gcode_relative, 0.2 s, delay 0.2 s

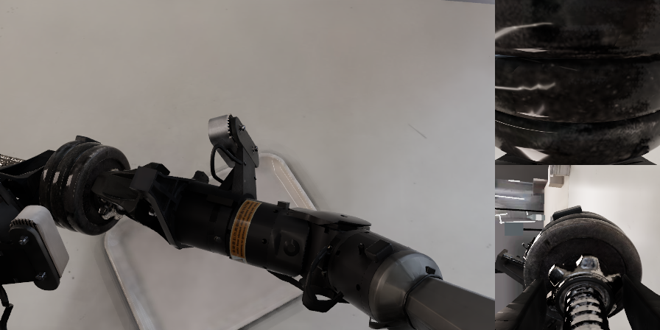R 307 131 166, 25 94 -25, 8 -28 -96, 53. L 339 221 139, 89 -31 -33, -38 -14 -91, 23. Camera 92 -18 647, 48 5 -88, 11 -99 0

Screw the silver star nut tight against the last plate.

T1 G91 G1 X-1.0 Y0.8 Z0.0 A-7.1 B-21.2 C6.7 S68.0
T2 G91 G1 X0.0 Y0.0 Z0.0 A0.0 B0.0 C0.0 S0.0
